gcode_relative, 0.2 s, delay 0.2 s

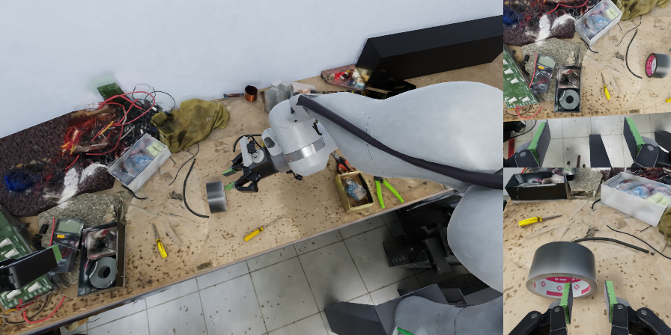R 531 56 78, 10 86 -50, 99 -12 -1, 41. L 353 388 389, 47 -1 -88, 0 -100 1, 88. Camera 214 77 775, 43 -13 -89, -30 -96 0

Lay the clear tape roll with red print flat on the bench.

T1 G91 G1 X0.9 Y5.1 Z-3.3 A0.2 B0.0 C0.2 S42.3
